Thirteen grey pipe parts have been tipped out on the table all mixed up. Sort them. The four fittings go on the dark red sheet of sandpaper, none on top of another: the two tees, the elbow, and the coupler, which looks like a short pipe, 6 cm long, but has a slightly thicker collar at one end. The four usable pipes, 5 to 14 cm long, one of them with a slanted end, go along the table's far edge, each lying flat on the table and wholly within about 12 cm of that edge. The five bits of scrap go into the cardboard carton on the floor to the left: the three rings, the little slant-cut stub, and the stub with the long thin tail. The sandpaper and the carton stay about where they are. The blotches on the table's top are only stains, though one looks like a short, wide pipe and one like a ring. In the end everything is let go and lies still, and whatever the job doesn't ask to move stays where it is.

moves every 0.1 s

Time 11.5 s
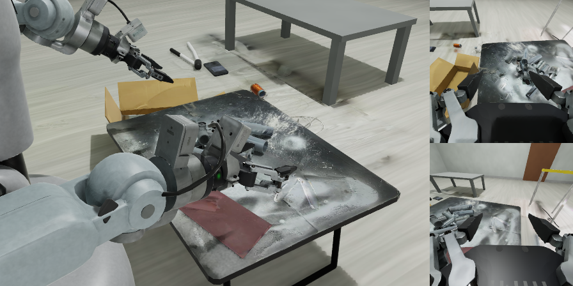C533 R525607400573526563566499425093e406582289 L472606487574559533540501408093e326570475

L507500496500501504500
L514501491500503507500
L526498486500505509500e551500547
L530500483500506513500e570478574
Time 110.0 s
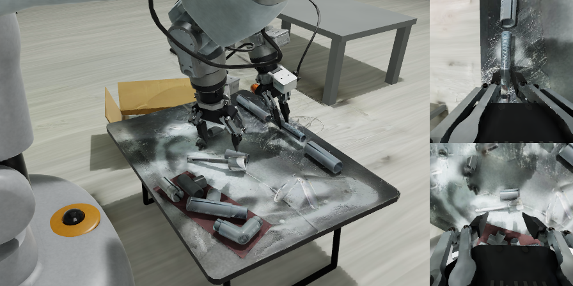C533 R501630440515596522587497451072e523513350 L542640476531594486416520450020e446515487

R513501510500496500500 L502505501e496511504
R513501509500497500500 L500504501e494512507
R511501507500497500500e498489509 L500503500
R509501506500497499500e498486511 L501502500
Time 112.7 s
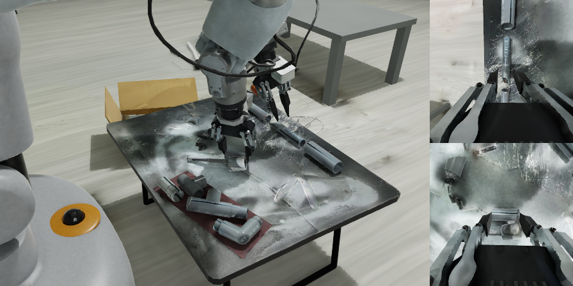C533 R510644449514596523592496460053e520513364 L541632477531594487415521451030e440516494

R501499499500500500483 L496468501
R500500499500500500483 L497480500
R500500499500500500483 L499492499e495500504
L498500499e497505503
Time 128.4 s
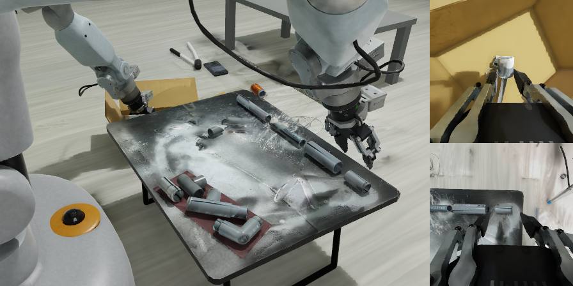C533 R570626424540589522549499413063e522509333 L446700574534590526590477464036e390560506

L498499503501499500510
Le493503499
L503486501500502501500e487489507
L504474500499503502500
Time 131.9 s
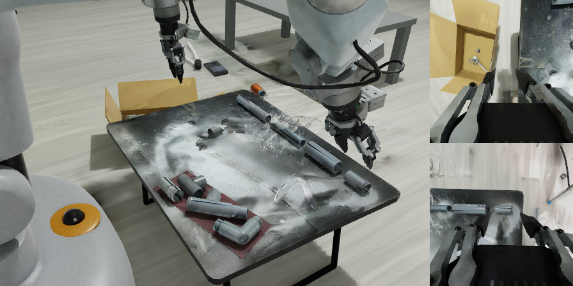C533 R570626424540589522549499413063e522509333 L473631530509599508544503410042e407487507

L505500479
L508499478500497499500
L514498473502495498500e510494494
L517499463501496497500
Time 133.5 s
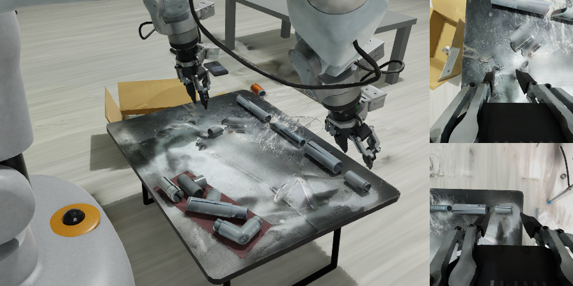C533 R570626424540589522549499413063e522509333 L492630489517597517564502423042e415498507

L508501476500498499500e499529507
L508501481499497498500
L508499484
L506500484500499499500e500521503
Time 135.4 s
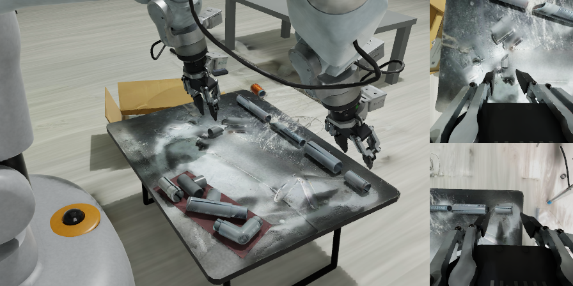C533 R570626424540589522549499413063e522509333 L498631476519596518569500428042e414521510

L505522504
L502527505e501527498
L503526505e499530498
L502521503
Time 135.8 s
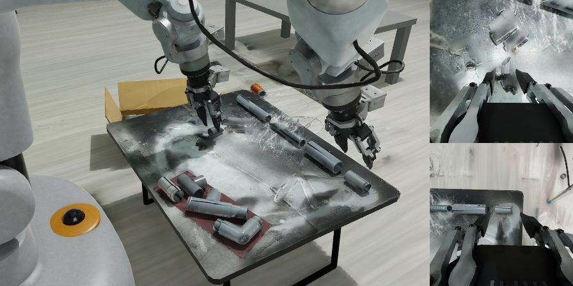C533 R570626424540589522549499413063e522509333 L499640478519596519570500428042e414529509

L503515503
L502507501500499500464
L500503500500499501464e497511499
L500501499500500500474e496511500
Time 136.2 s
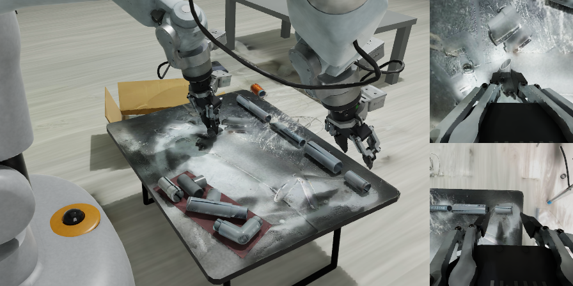C533 R570626424540589522549499413063e522509333 L500643479519596519570500429021e415532509

L500500499500500500486
L499500499500500500486
L500500498499500500486
L500493499
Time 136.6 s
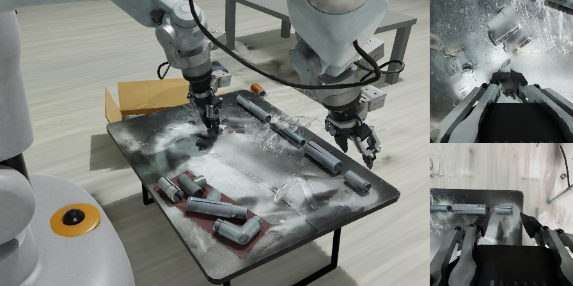C533 R570626424540589522549499413063e522509333 L499643479519596519570500429021e414533509

L500486500e493503502
L501473501e491499504
L500466499
L502477499
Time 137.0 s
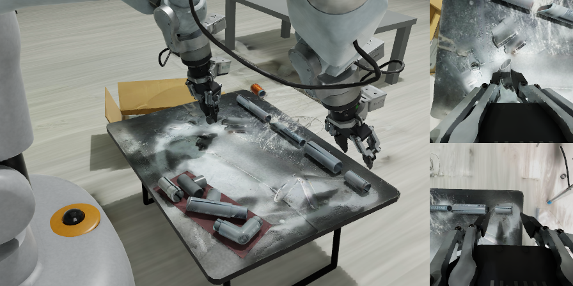C533 R570626424540589522549499413063e522509333 L499633479519597518570500429021e411531510

L503491499
hold
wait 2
L492502512501501501490
L485505524501503501490
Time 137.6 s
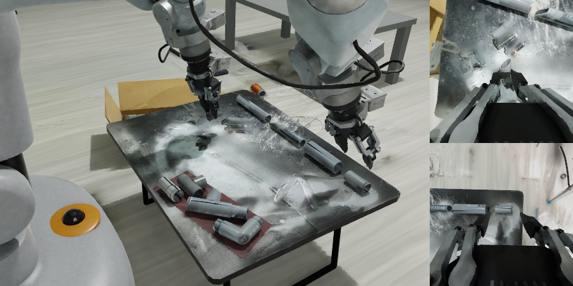C533 R570626424540589522549499413063e522509333 L498632481519596518569500428021e408530511

L482506533501503501490
L482505532501503501490
L483505532500503501490e473503506
L489503520e482506504
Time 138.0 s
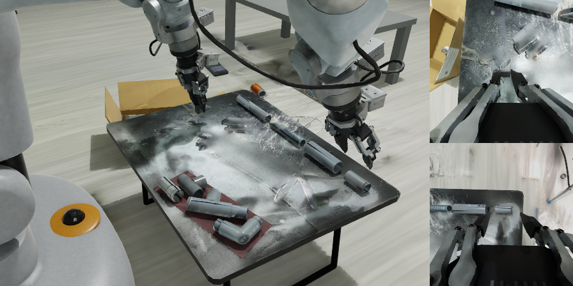C533 R570626424540589522549499413063e522509333 L491635494518597518565502424021e398529514

L489504521500501501490
L487504526501503501490
L482505535501502501490
L489504522
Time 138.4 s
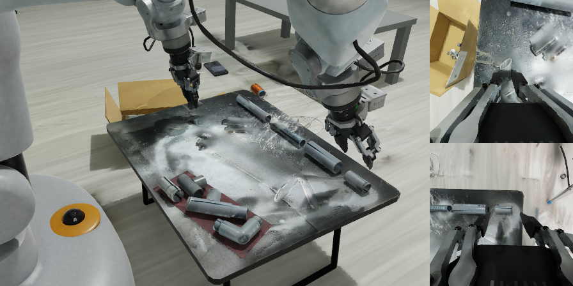C533 R570626424540589522549499413063e522509333 L485637503517597518563503422021e390529516

L489503523501502501490
L486504527501503501490
L481505536501502502490
L488504523
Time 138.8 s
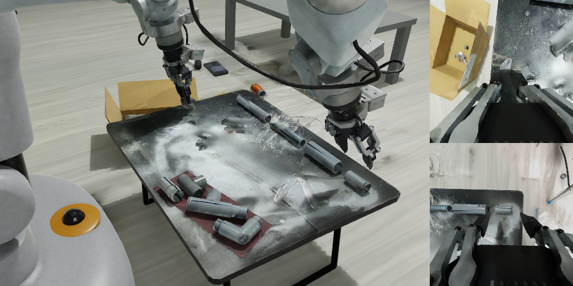C533 R570626424540589522549499413063e522509333 L480638513516597517559505419021e384528516

L489503523501501501490
L486504527501503501490
L481505536501502501490
L488503523
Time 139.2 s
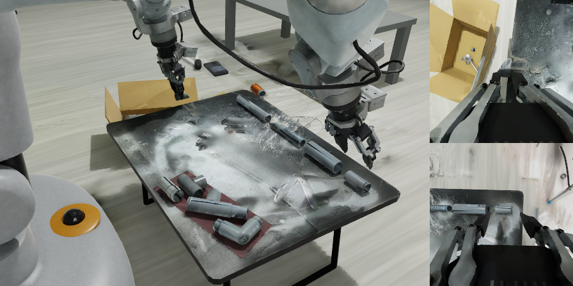C533 R570626424540589522549499413063e522509333 L474640523516597518556506417021e379526517

L488504523501502501490
L486506527500504501490e494490501
L479508536501502502490e493488501
L486504525
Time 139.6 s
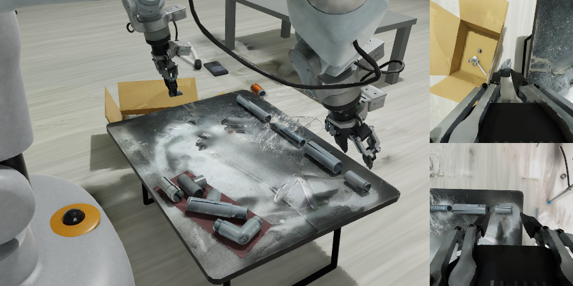C533 R570626424540589522549499413063e522509333 L468643533515597517552507415021e376524517

L487507521501502501490
L485510525500504501490
L477514533501502502490e499493500
L484509522e504490501
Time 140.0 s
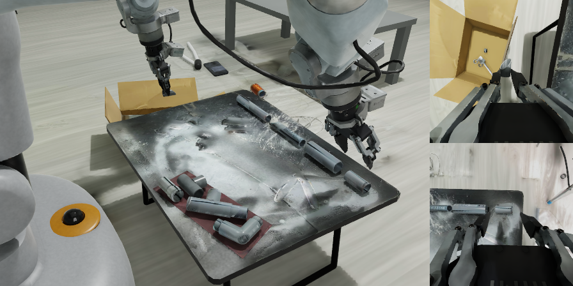C533 R570626424540589522549499413063e522509333 L462647542514598517548508413021e375522517

L487510521501502502490
L487514523500504501490
L478519529501504502490
L483513520e507495500
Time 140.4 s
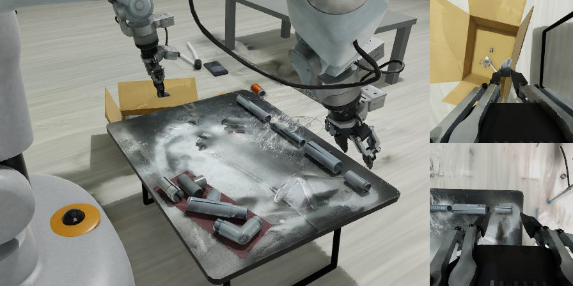C533 R570626424540589522549499413063e522509333 L456653550513598516543509410021e376522517

L486515517501501502490e512494501
L487519519501504501490
L480524523501504502490
L483517517
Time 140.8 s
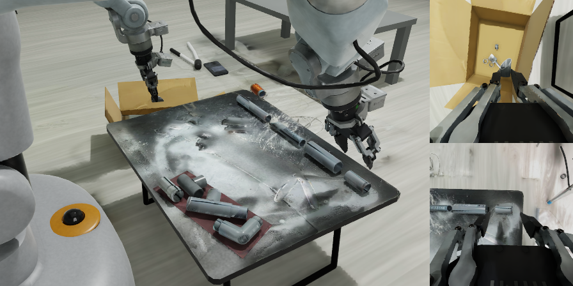C533 R570626424540589522549499413063e522509333 L450660556512598516539510408021e381523517

L488518513501502501490e515502500
L488525513501504501490e519506499
L480530516501505503490
L486518513501502502490
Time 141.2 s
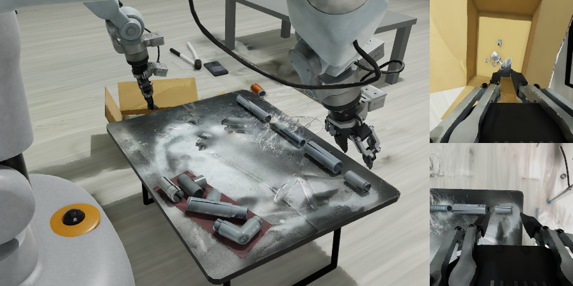C533 R570626424540589522549499413063e522509333 L445670560511598516533511406021e386526516

L488519510501502502490
L489527508501504501490
L483534508501504502490
L486521508
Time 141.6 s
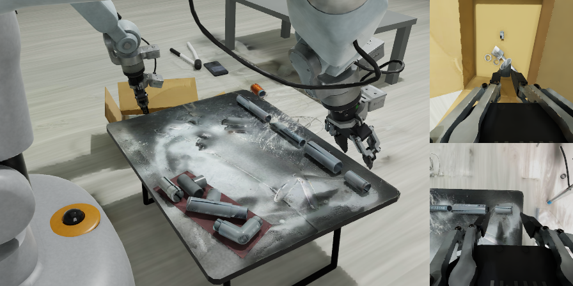C533 R570626424540589522549499413063e522509333 L441680562510598516529512405021e390533515

L490521506501502501490
L491528504501504501490
L486535502500504502490
L490521505
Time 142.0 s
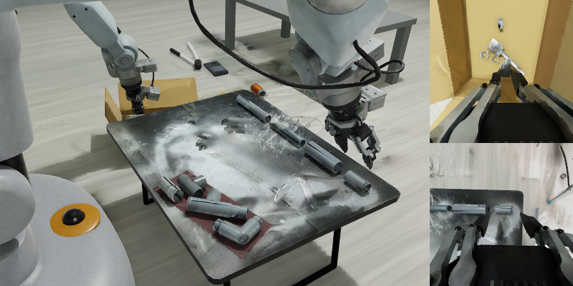C533 R570626424540589522549499413063e522509333 L437691562509598515524512404021e394542512

L491521505501502501490
L492528503501503501490
L490529498501503501490
L493520503
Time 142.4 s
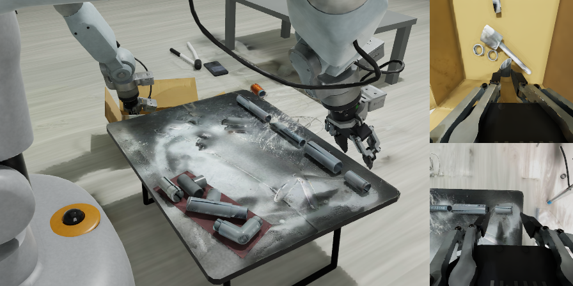C533 R570626424540589522549499413063e522509333 L433702562509598515521513403021e397552508

L495515504501501500490
L499509502500501500514
L500502502500500500512
L501498503501499500509
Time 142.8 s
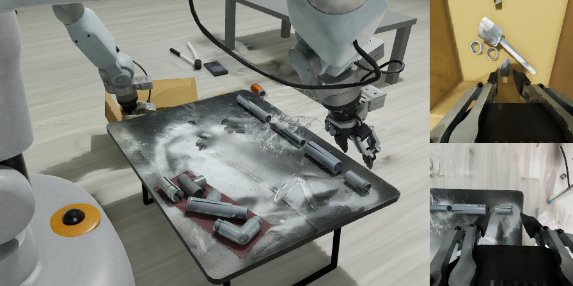C533 R570626424540589522549499413063e522509333 L432705562508598515520514403030e398555507

L501499501
L504485501
L506471502499500500500
L511456502
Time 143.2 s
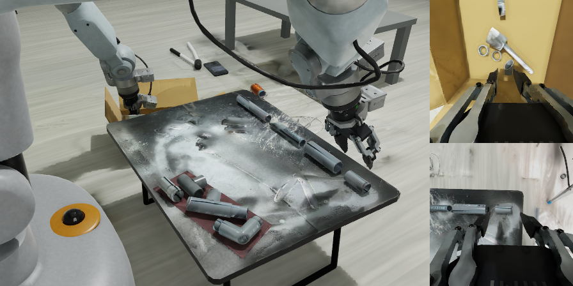C533 R570626424540589522549499413063e522509333 L434697564508598516521514403031e396547510

L513450497498501500500
L518448492497501500500
L519449490497500500500e482461510
L521450487497500500500e482465507
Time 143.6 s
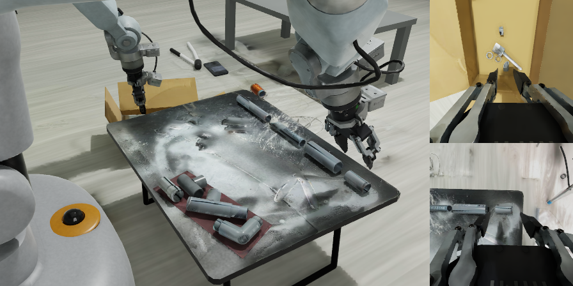C533 R570626424540589522549499413063e522509333 L439675562507599512520511403031e390530516

L524449486
L528450483498501499500
L527452481497501500500
L528454480497501500500
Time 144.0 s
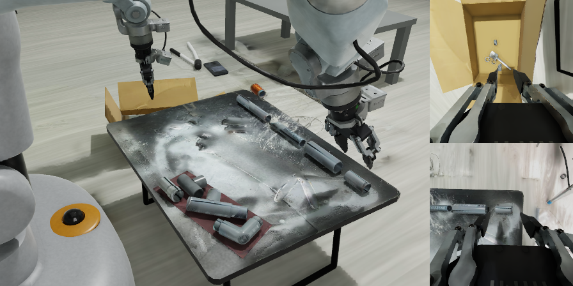C533 R570626424540589522549499413063e522509333 L449655556506599509520508402031e387516517

L530454479e511463497
L530456476498501500500e526454493
L528457476
L525462478499501501500
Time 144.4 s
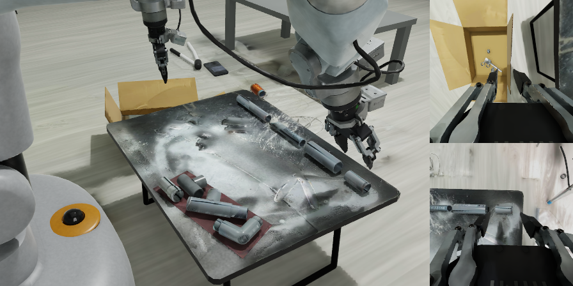C533 R570626424540589522549499413063e522509333 L462637546507600506520504402031e394501514

L523467478498501501500e531461484
L512482488e521476489
L502495499
L494503501
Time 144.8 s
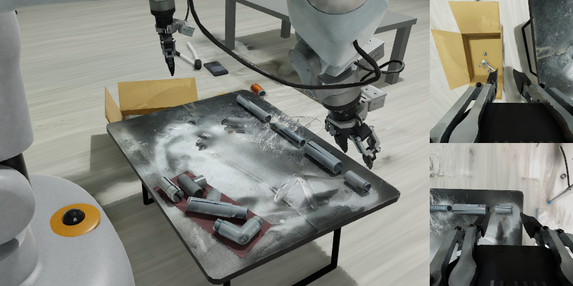C533 R570626424540589522549499413063e522509333 L467631542506600504519503402031e401492511

L498501500
hold
hold
hold
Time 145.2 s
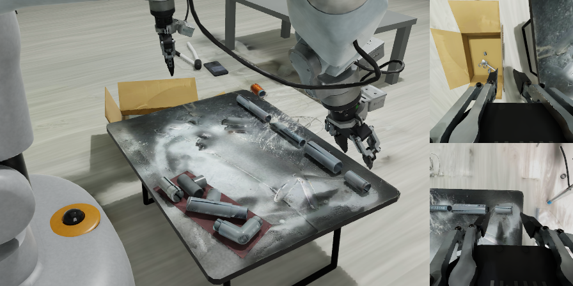C533 R570626424540589522549499413063e522509333 L467631542506600504519503402031e401493511

hold
hold
hold
hold
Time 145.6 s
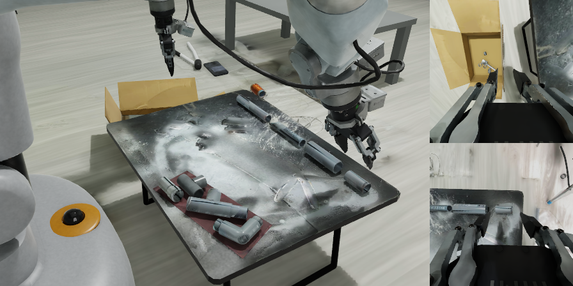C533 R570626424540589522549499413063e522509333 L467631542506600504519503402031e401493511

hold
hold
hold
hold
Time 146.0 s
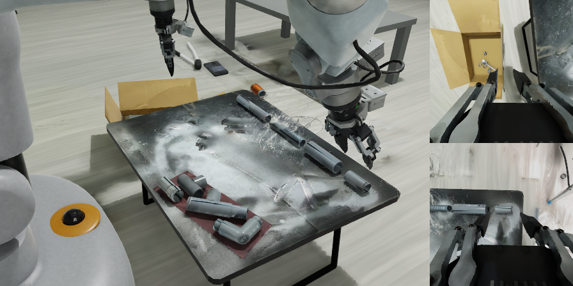C533 R570626424540589522549499413063e522509333 L467631542506600504519503402031e401493511

done
